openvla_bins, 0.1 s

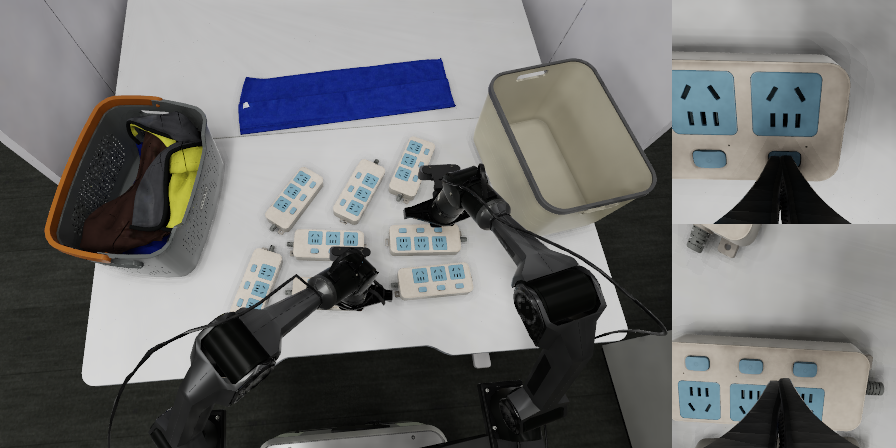R 221 -7 990, -3 28 96, 100 -4 4, 0. L 32 172 967, -1 42 91, 100 4 -1, 0. Camera 1004, -2 -37 -93

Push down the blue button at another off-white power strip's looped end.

128 128 128 128 128 128 0 128 128 128 128 128 128 0
